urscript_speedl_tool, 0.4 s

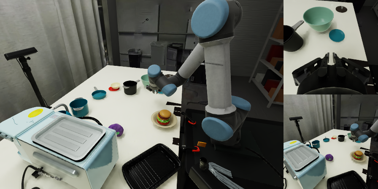R 104 528 931, 12 80 58, 99 -2 -17, 14. Camera 608, 0 51 86, 100 0 0

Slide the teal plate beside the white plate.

speedl(in_tool([0.128, 0.062, 0.158, -0.05, -0.03, 0.11]), a=5)
rq_move(212)
